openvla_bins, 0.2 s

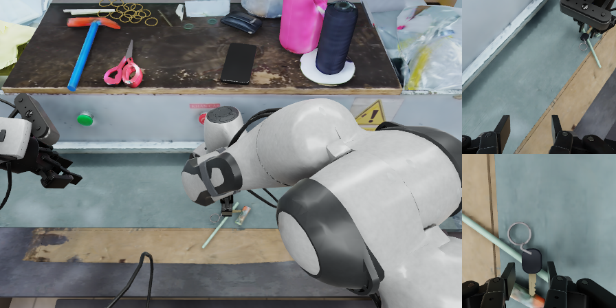R -10 149 1005, 2 66 75, -2 -75 66, 39. L -348 37 773, 36 31 88, 61 63 -47, 49. Camera 933, 0 -59 -80

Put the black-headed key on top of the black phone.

128 130 130 127 128 128 111 128 129 128 128 128 129 140
